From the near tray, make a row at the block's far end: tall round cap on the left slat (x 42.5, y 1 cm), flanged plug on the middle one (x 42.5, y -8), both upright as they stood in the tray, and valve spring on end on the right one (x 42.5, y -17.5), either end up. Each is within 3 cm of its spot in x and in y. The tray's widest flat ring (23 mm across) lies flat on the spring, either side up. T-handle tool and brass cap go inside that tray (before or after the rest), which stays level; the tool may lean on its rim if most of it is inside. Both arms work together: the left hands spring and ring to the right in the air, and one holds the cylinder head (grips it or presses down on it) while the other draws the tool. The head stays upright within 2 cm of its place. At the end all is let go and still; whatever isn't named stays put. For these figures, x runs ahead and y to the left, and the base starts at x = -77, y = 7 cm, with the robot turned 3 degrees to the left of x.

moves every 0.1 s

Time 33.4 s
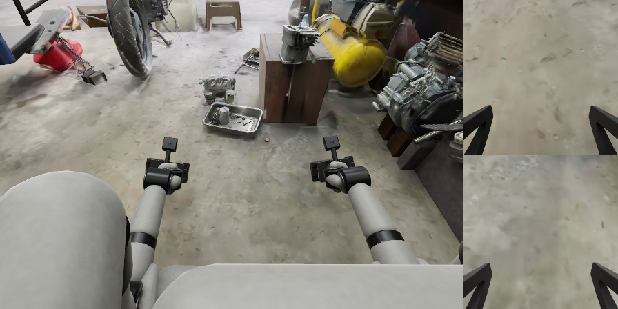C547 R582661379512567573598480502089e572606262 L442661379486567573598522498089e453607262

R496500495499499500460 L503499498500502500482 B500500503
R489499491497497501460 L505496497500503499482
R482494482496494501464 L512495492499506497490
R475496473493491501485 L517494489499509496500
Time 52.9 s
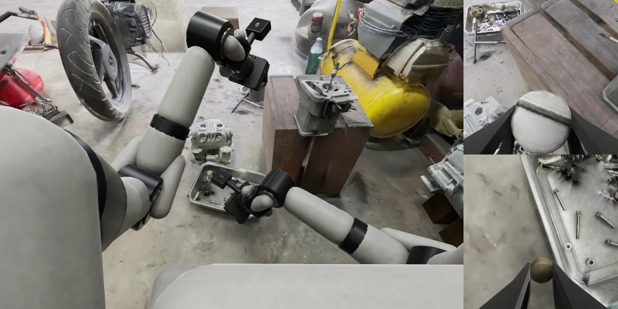C547 R498656338459587528557500582019e579597274 L518580390547566559579499439043e462578299

L503491502e495491504
L503489503
L502489504
L504489504
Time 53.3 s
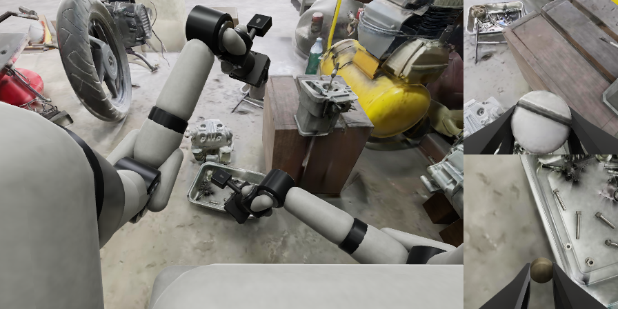C547 R498656338459587528557500582019e579597274 L519578391546566559579499439043e462575300

L503490503
L503492501
L501495500
L501495500
L501496500
L501496500
L501496500
L501497499
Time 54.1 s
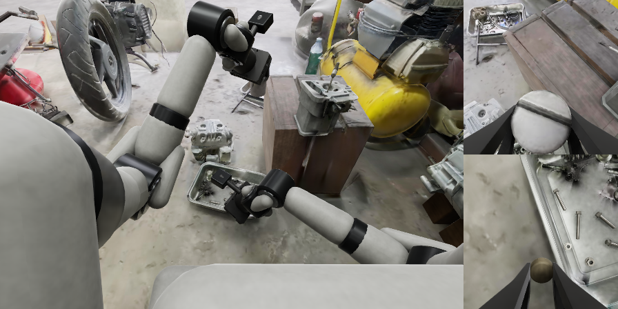C547 R498656338459587528557500582019e579597274 L519577392546566560580500439043e462574301

L501498499
hold
hold
B506499500
B511498500
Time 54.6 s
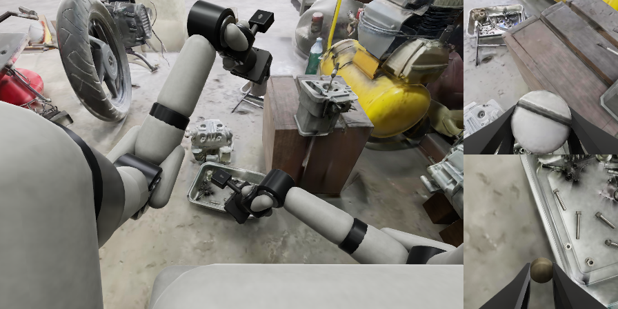C547 R498656338459587528557500582019e579597274 L519576392546566560579500439043e462574301

B516497500
B519497500
B520496500
B519497500
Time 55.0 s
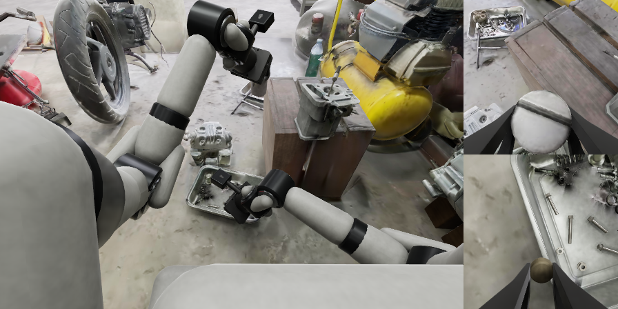C548 R499655336460587528558500582019e579596271 L521575390547566559579500438043e463574299

B519496500
B519496500
B519496500
B520496500
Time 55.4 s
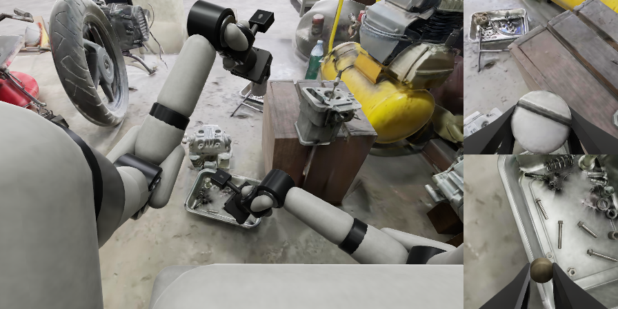C547 R494653336459587528557500582019e575593273 L516573390546566560579500439043e458571300

B520497500
B520497500
B520497500
B519497500
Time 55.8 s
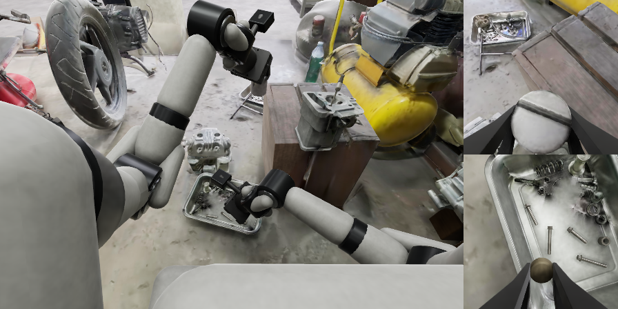C547 R497655339459587528557500582019e577596276 L518575393546566560579500439043e461573303

B519496500
B519496500
B519496500
B520496500
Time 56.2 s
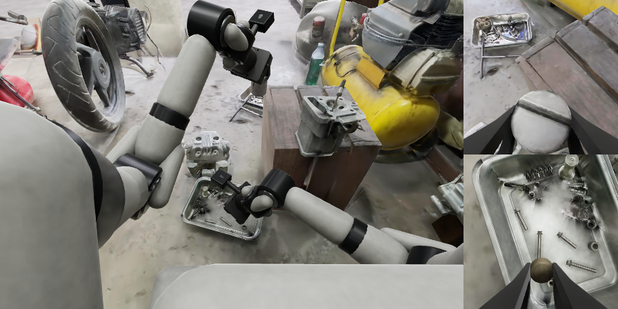C547 R497656340459587528557500582019e578596277 L519575394546566560579500439043e461574304

B520497500
B520497500
B520497500
B519496500
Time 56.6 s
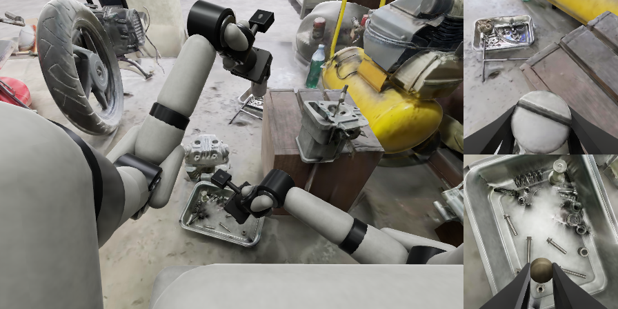C547 R496658343459587527556500583019e577598280 L517578397546566560580500440043e460576306

B519496500
B519496500
B515497500
B510498500
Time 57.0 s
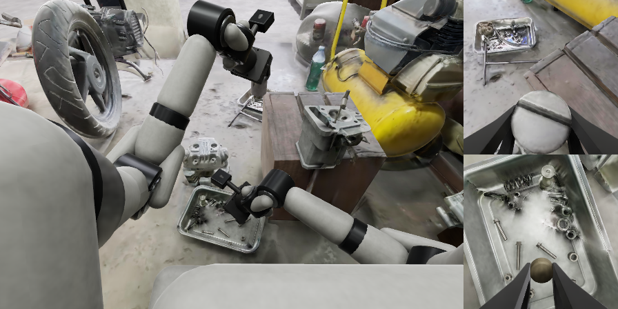C547 R496654338460587528558500582019e576595274 L518574392547566559579500438043e460572302

B505499500
hold
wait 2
R497504500499501499490 L505502503
R493508501499502498490 L510505506
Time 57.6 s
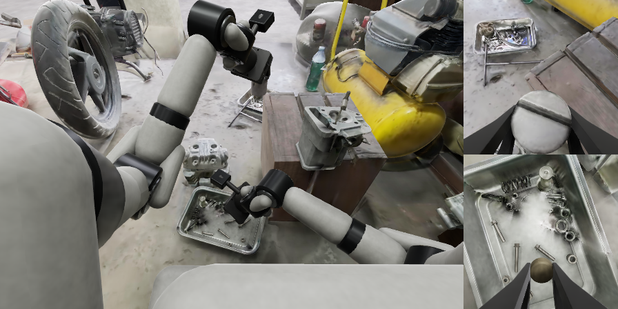C547 R496655339460587528559500581019e574595274 L519574392547566559579499438043e461572302

R485515504498505497490 L519508514499500501490
R480521505496507495490 L527511519498499502490
R482517501496505497490 L522505515
R484517503497504498490 L524504514500500501490e514484509
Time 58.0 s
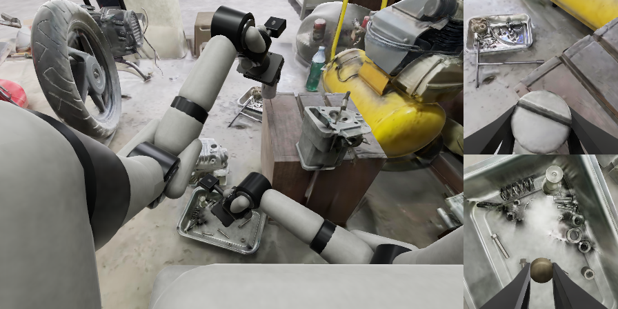C547 R489662339467591526563501577019e563598275 L527579398545568557579499439043e468568305

R486524505498505497490 L525509518500500502490e517480510
R490525504498504496490 L524510514
R488519501499502500490 L519508510499501500490
R493520503e484503497 L516508510
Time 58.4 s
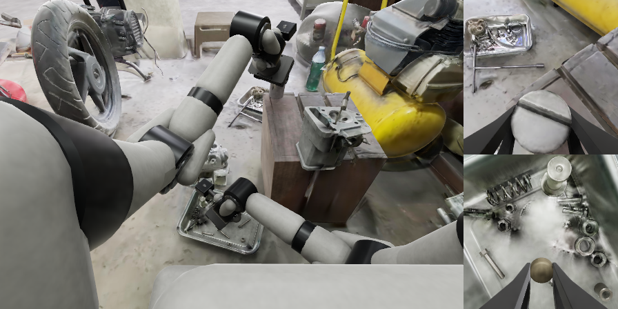C547 R486672341472592527567499574019e555598277 L534584403544570557580499440043e473563308

R499520501e489504496 L510510506
R498516495 L507509501
R496507497 L503506500
R495503499 L502506500
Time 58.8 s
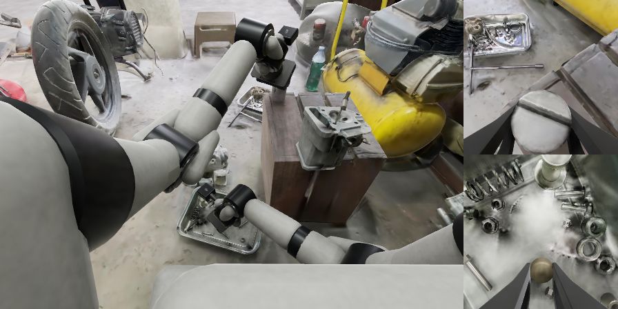C547 R487677341473592527568498574019e553599276 L536587404544570557580499440043e474563308

R497501499 L502504500
R498501499 L501502501
R499500499499500500518 L501501501500500501522
R499500499499500500518 L502501501500500501522
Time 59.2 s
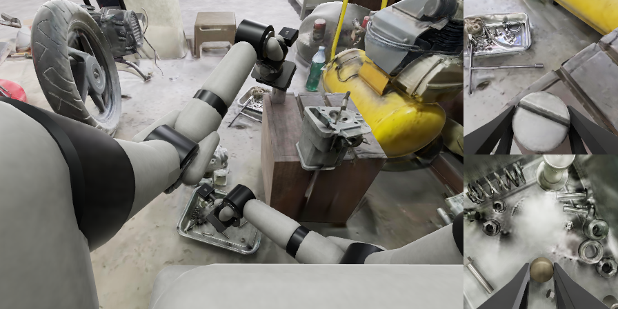C547 R486677341473592527568499574027e552599276 L536587404544570557580500439054e474563308

R498500500499500501514 L502500500500501501517
L500502500
L499503500
L499502500
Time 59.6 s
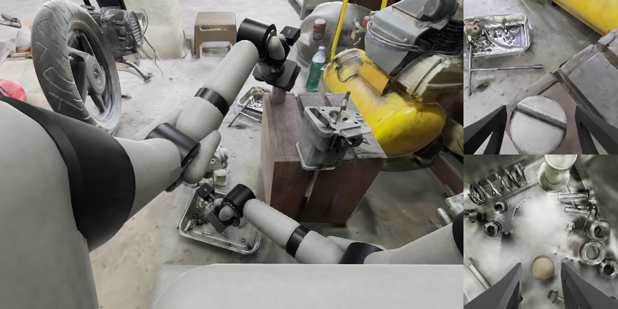C547 R486677341472592526568499574035e552599276 L537587404544570557579500439063e475563308

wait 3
R500498500 L498497497
R500496500 L496493495
R500489500 L490484489
R499484500 L484478484
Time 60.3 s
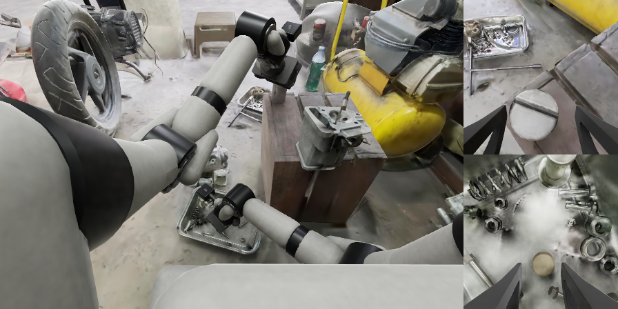C547 R486676341473593525568500574035e552599276 L536582400545570556578500437063e472563308

R495476504504499504500 L473484484498501501500
R496476504505499505500 L463493488497501503500
R499483502503499503500 L468499492497501503500e471492498
R496487504503499503500 L470503495497502503500e469487498
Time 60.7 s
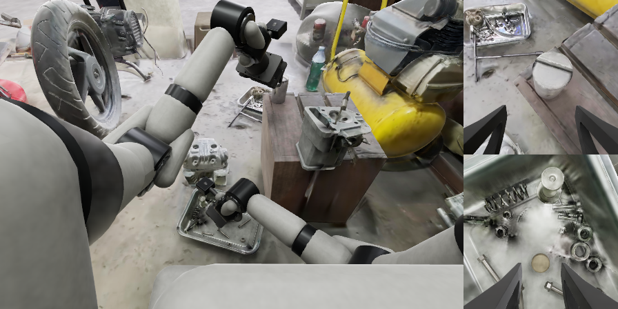C547 R486670342469591528567500574035e555599275 L524581396544574552577500436063e462563306

R493487506504498505500 L467506496497503505500
R491485508505498506500 L461510497497504506500
R492488505504499504500 L475507497498503503500
R489491507503498505500 L476505497498503503500
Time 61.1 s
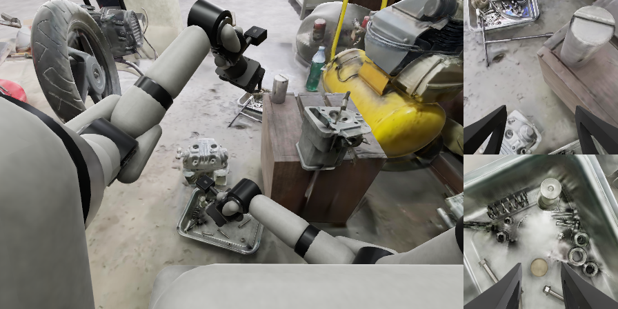C547 R484668343465588531566500575035e557599275 L512585395540579547574502433063e452557305

R486491512505498506500 L474508495497504503500
R487493515505498506500 L465510495496504504500
R494498509503499503500 L472507497497502503500e479480494
R492499509502498503500 L474507496498503504500e481480493
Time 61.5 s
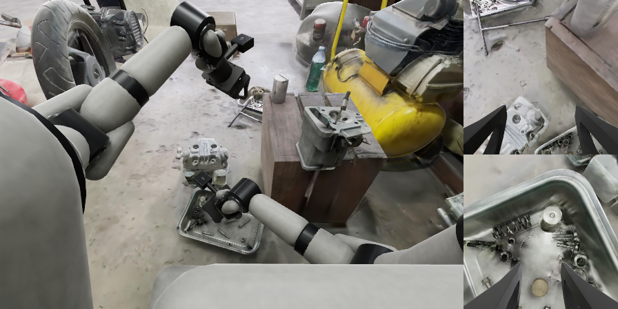C547 R480667347458584534564501577035e556599276 L502589392540582541570502428063e444551303

R489497513504498504500 L469509495497504504500
R488496516505498504500e492499503 L461512494496504505500
R492497511503499503500 L469509497498501504500
R491499508502499503500 L473508496498502504500
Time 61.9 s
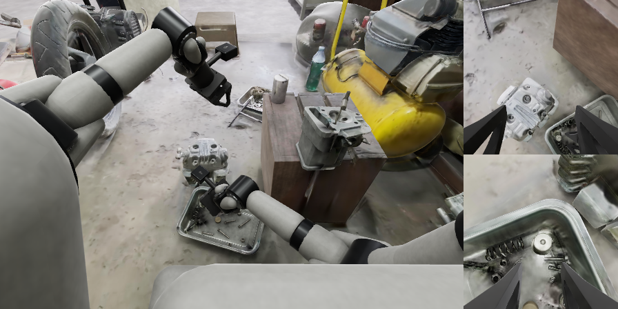C547 R477665353454581537563499578035e554598277 L491593390537586536567502426063e437546300

R491502508502499503500 L471511493497504504500
R491502510503499503500 L465513491496504505500
R493500508502499503500 L468508496497501505500
R493502505 L472508495497502504500
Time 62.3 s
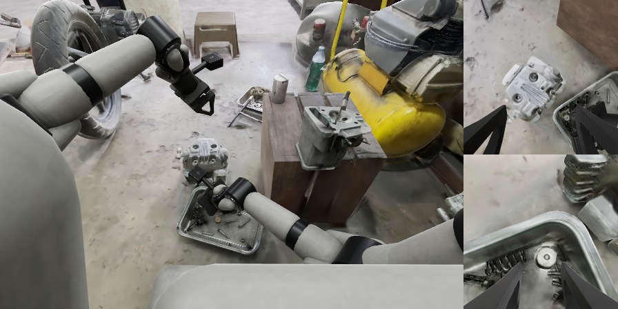C547 R474668354450578538561501579035e551597278 L479598387533590529562502422063e432542296

R496505507501500501500 L471510494497504504500
R495506507502500501500 L465514491496504505500
R495503504 L470509495498502504500
R496503503 L473507495498503504500
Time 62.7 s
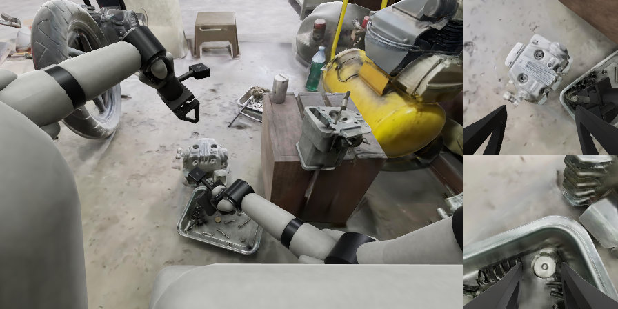C547 R472670356450577539561500579035e549597280 L469603385530593523558502418063e429539294

R496505503 L471510493497504504500
R498507503 L466513491496503505500
R498504502 L471509494497502504500
R498501502 L479506496498502503500
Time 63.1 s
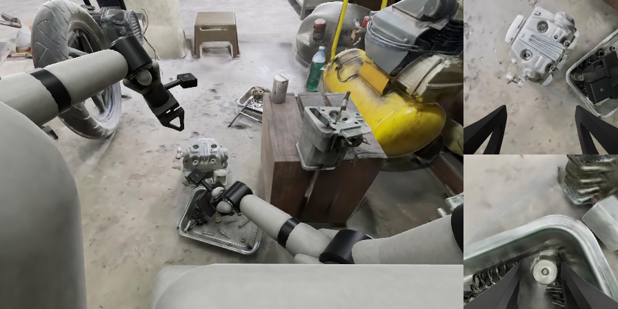C547 R472673357450577539561500579035e547596280 L458607382526595517553501415063e427537292

R497500502 L482505496498503502500
R499500502 L482507495498502502500
R499500502 L483505496498501502500
R499500502 L488504497499501502500
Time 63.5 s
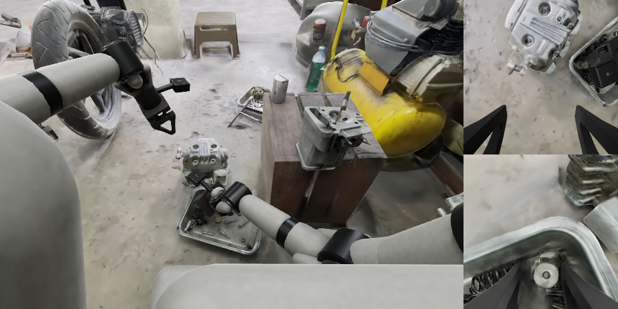C547 R471673357450577539561500579035e546596281 L452609380524596514551500414063e426536291

L490504498
R500499502 L494502499
R500499502501500501477 L494502499499501501500
R500498502501500501477 L494502498
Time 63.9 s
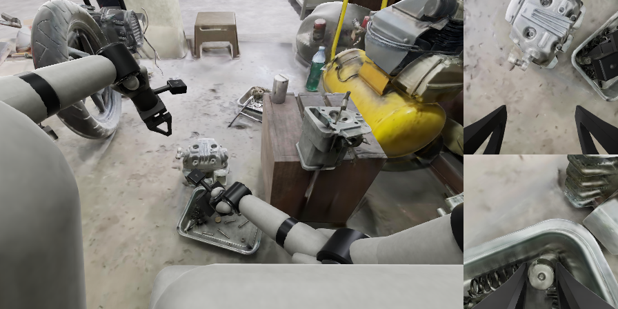C547 R471673357449577539561500579024e546596281 L449610380522597513550500413063e426536290

R500499500500500500487 L493503498
R500499500500500500490 L494503498499501501500
R499499501500500500490 L494502498
R500499501500500500490 L497501499
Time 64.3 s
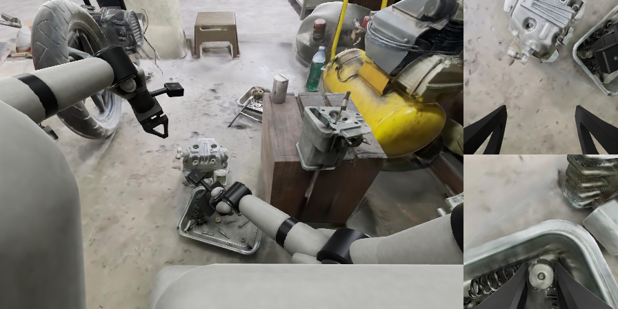C547 R471673357449577539561500579023e546596281 L447611379521597512549500413063e426536290

hold
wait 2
R499496500 L501501499500501500500
R500493500 L501502497500502500500
R502481499501499500490 L502506493500504501500
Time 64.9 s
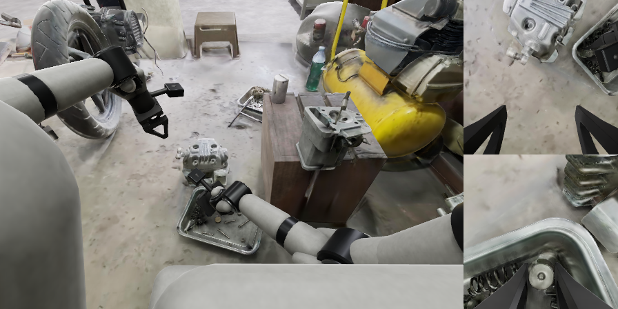C547 R472672357450577539561500579023e547596281 L447612379521597511548500412063e426536290

R501467499501497501490 L502509489500506502500
R504460499501497501490 L504509489500506502500
R507460498501496500490 L503510489500506502500
R506460495501496500490 L502510490500506502500
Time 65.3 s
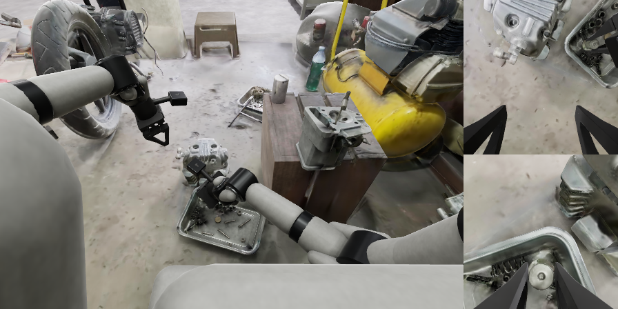C547 R474658356448577536558500582023e555596280 L449615374520598508540500408063e424536288

R506461493501496500490 L503509491500505502500
R506460493501495501490 L502509491500505502500
R505460492501495501490 L503509491501505502500
R504472495501497500490 L501507494501503502500
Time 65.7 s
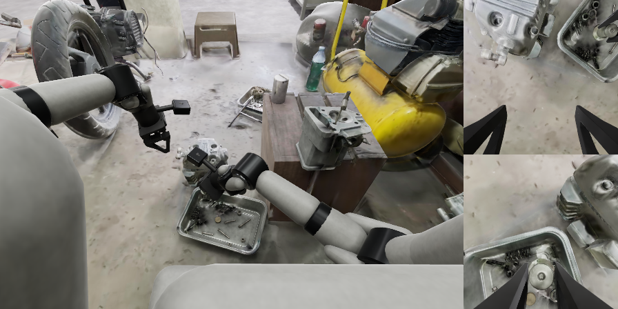C547 R476646353447577534553500585023e562594281 L450618371518598507534500406063e423536287

R503471493500497500490 L502507494501504502500
R504467490499496500490 L502507493501505502500
R504458491501495501490 L504508491501505502500
R502468495502496501490 L502506494501503501500
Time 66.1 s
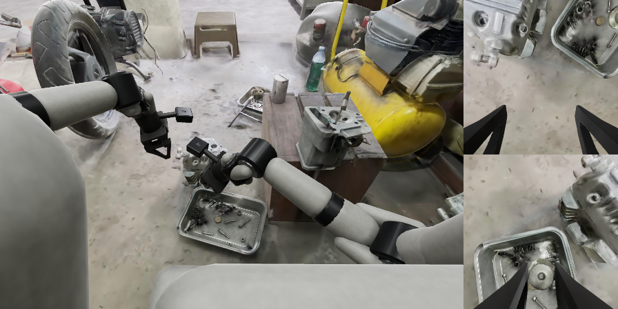C547 R478632351446578531549499587023e567591283 L451621367516599506528501404063e422536286

R503471493501496500490 L502506495501504501500
R505469489499495500490 L502507493501505502500
R504458490500495501490 L503509491500505502500
R502467494501496501490 L503507494500503501500
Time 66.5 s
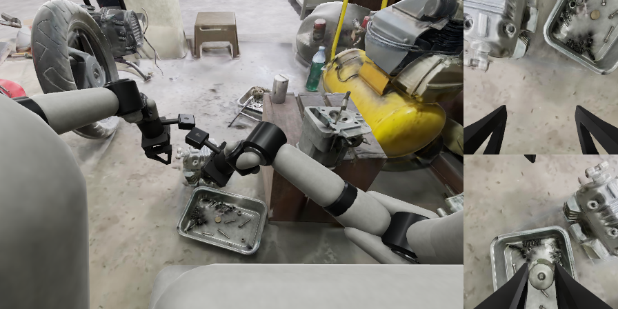C547 R480623347445579527544500590023e570589285 L452623365515599504522501403063e422536285

R503470494501496500490 L502506494501504501500
R507467492500496500490 L503507492501505501500
R506457493501496501490 L503509491501505502500
R504468496502497501490 L502507494501503502500
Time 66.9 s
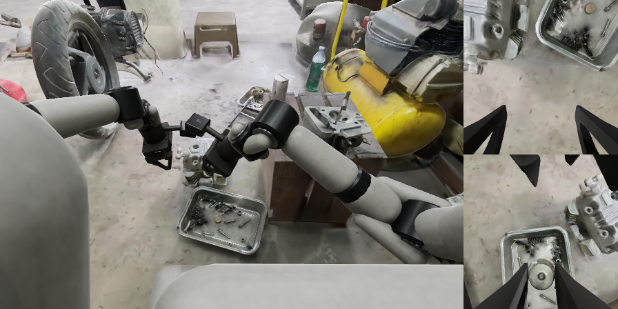C547 R482609344444579525540500592023e574583289 L452626361513599503516501401063e421536284

R508472497501496500490e512482510 L504506494501504501500
R513469498500496500490e517476512 L504507493501505501500
R517460504502496500490 L505509491500506502500
R510471504503498500490 L503506495500504501500
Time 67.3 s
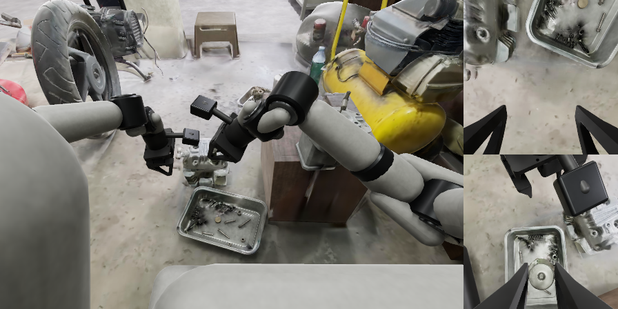C547 R487598345443579522535500594023e579576293 L453628359511599502510501400063e421536283

R512479504 L506505496501504501500
R516476508 L508505495501504501500
R522472512e523468507 L510508492500505501500
R515476511e519471506 L506504497501504501500
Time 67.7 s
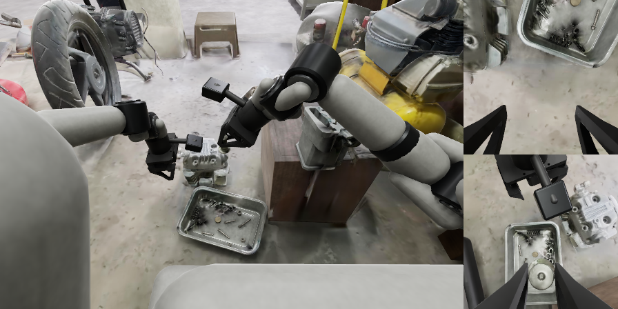C547 R493590346442579519533501594023e584568295 L455631356509600501505501400063e421537283

R516482515 L508504496501504501500
R522485521501504500490 L510505495501505501500
R528483526500506500490 L511506494501506501500
R519487519500505499490 L510503498501504500500
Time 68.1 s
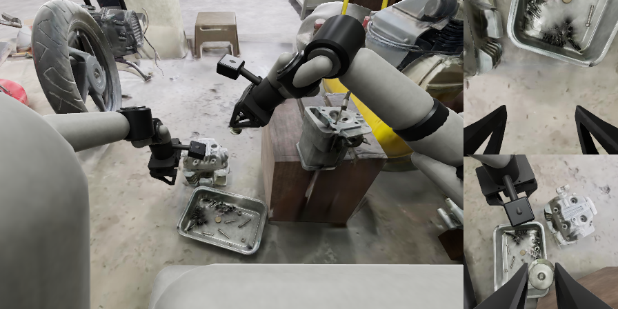C547 R500582354443578524538499593023e589560296 L457633353507600500499500400063e421537283

R517490516499504499490 L512503498501504500500
R520487520499505500490e511477501 L512505497501505501500
R525482526500507501490e513473500 L513507494501506501500
R521485523502506500490 L511504497501505500500
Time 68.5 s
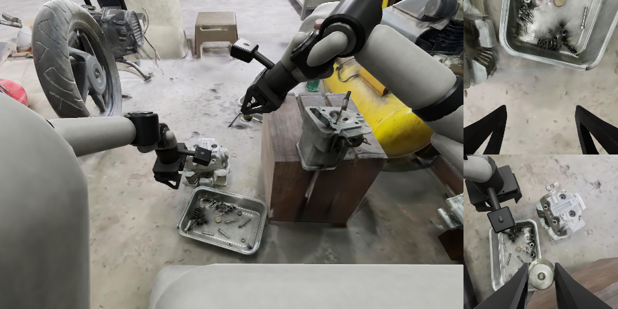C547 R507577361444579525542501591023e592553296 L460635351505600500493500400063e422538284

R520486522502506500490 L511503497501504500500
R521485522501506500490 L512504497501505501500
R525482527500507500490 L514506494501506501500
R518485520500505500490e505478500 L511503497501504501500
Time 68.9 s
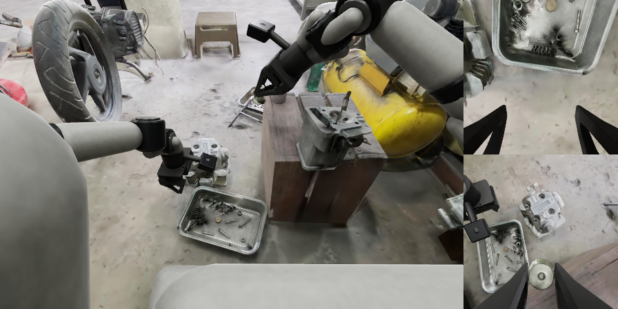C547 R515572369446578530549500587023e594547296 L463637349504600499486499401063e423539284

R519488519501505500490e506479498 L510503497501504501500
R525488522501506500490 L511504497501505501500
R531488527501508500490 L513505495501506501500
R520492517500505500490 L511503497501504500500
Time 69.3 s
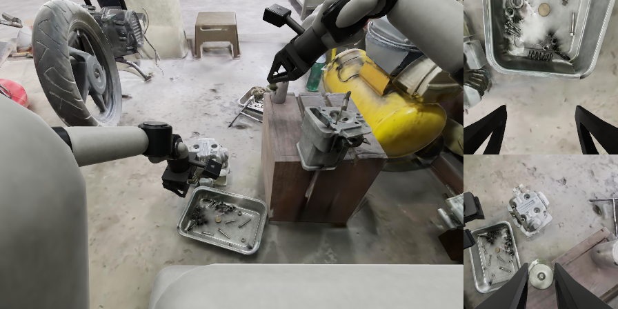C547 R523568376448578534555500583023e595541296 L465639347502600499480499402063e423540285

R522494516501505500490 L510503497501504500500
R528499517501505501490 L510505497501504501500
R539500523501508500490 L512508495501505501500
R528501515500506500490 L511504498501504500500
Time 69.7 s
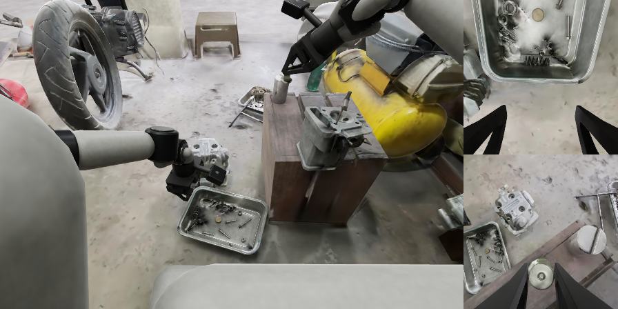C547 R533567382450578538561500579023e598539294 L468641345500600499475499403063e424541286

R525503512500505500490 L508506500
R528504514501505501490e508495493 L506510500501502500500
R539507518501507500490 L507513498
R532507513500506500490 L505511498
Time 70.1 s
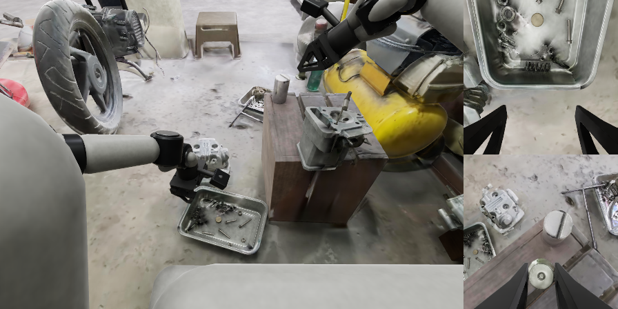C547 R544568387452577542566500575023e600537292 L470644345500600499473499404063e425543287

R526507511500505500490 L503512500
R529510513500505500490 L502515502
R533511515500506500490 L502517501
R527508511500505500490 L504512501
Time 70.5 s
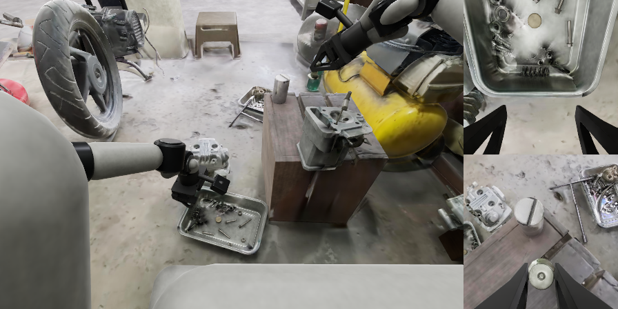C547 R553570392454577545570499572023e601537291 L470649344499600499473498404063e427546288

R521509509500504500490 L504509502
R517510508 L503508502
R516511507500503500490 L503509502
R514510505 L503507502
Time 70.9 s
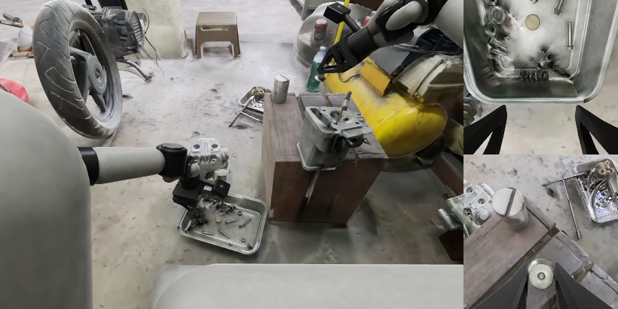C547 R558573394455576546572500570023e601538291 L470653344499600498472498404063e427548288

R512508505 L503506503
R512506505500503500490 L503504504
R508507503 L503503504
R507508503 L503502504
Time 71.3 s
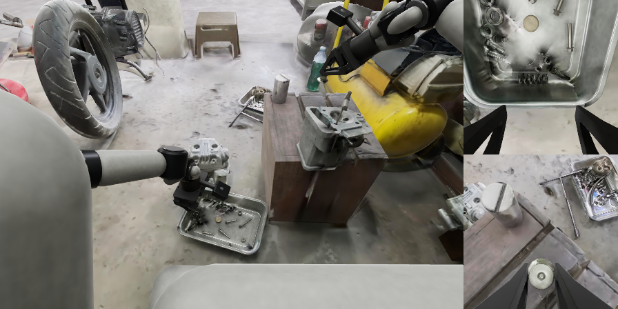C547 R560575395456576547573500569023e601538291 L470655343499600498472498404063e428549288

R507509503 L502503504
R507509503 L502503504
R505506502 L502502504
R504504502 L503500504
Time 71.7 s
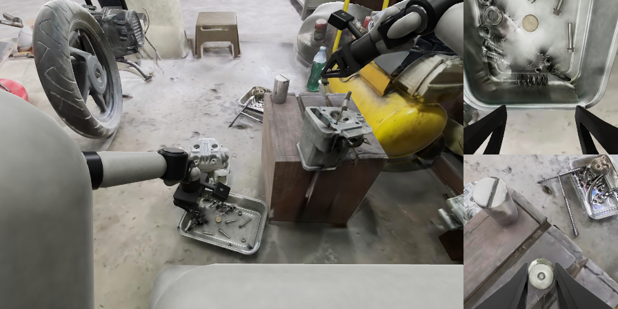C547 R562577396456576547573500568023e602539291 L470656343499600498472498404063e428550288

R504503501 L503499505
R504503501 L503499505
R502503501 L503499505
R502502501 L502499502
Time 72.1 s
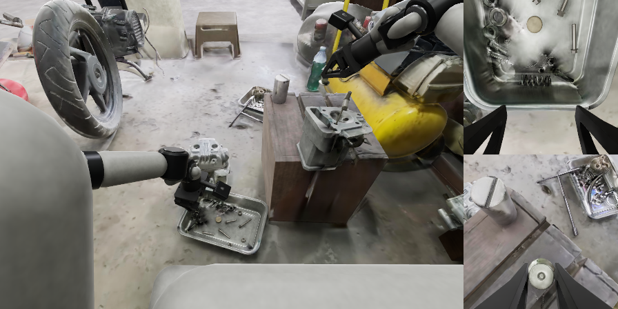C547 R562577396456576547573500568023e602539291 L470656344500600499472499404063e428550289

R503502501
R502502501
hold
hold
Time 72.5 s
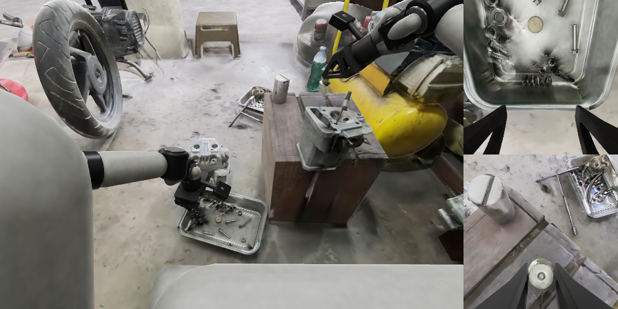C547 R563577396457577548574500568023e602539291 L470656344500600499472499404063e428550289

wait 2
R499503501 L499504501500501502494
R498504502 L499508502501501504494
R495510503 L500518502502501508500
R490513505 L500526502502500511500
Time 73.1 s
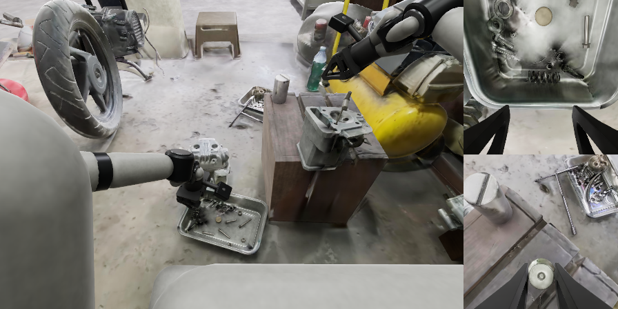C547 R563579397457576548574500567023e601540291 L470659347492600503472501404057e431553290

R488517507 L501533499501501509500
R489518507 L502532499501501506500
R491514505 L499525499500501505500
R493511504 L498521498500500503500
